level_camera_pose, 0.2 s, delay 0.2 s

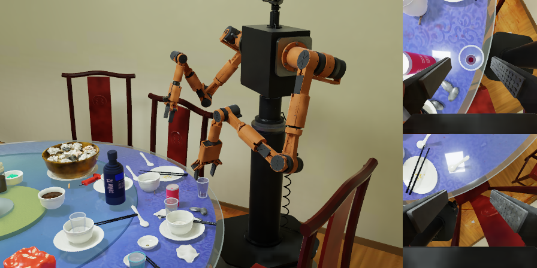R -175 706 2146, -24 96 -11, -36 1 93, 72. L 10 807 1678, -17 94 31, 87 0 49, 70. Camera 909, 0 34 94, 100 0 0
R456677787476596489464501593072 L502702669483594531587500549070

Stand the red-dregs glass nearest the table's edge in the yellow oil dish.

L501709672483594531587499549073
